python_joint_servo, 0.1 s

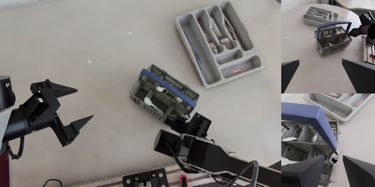R joints 60 72 44 -59 36 99, 193 -185 134, 53 -28 -80, -61 -78 -13, 36. L joints -12 76 78 -62 36 44, 273 125 293, 28 -65 -70, -92 -40 1, 87. Camera 151 -11 761, 25 -5 -97, -19 -98 0
right.servo_j([1.040, 1.250, 0.762, -1.022, 0.623, 1.722])
right.gripper.move(0.036)
left.servo_j([-0.211, 1.330, 1.360, -1.089, 0.626, 0.765])
left.gripper.move(0.087)

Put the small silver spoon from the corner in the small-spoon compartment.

right.servo_j([1.015, 1.284, 0.796, -1.004, 0.622, 1.691])
right.gripper.move(0.031)
